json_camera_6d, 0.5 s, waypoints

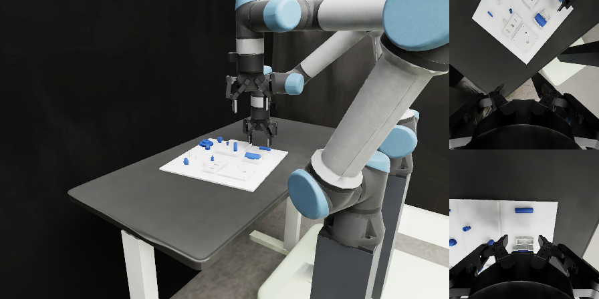R 142 -28 1345, 1 93 36, 90 15 -42, 72. L 75 -117 954, 3 94 34, 98 -10 19, 85. Camera 527, 0 -93 -37
{"right": {"position": [0.142, -0.028, 1.345], "rotation": [0.441, -0.329, 0.835, 0.897, 0.148, -0.416], "gripper": 0.072}, "left": {"position": [0.075, -0.117, 0.954], "rotation": [-0.215, -0.323, 0.922, 0.976, -0.102, 0.191], "gripper": 0.085}}

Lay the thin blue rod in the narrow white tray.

{"right": {"position": [0.171, -0.033, 1.401], "rotation": [0.418, -0.330, 0.846, 0.908, 0.143, -0.393], "gripper": 0.072}, "left": {"position": [0.075, -0.117, 0.954], "rotation": [-0.215, -0.323, 0.922, 0.976, -0.102, 0.191], "gripper": 0.085}}
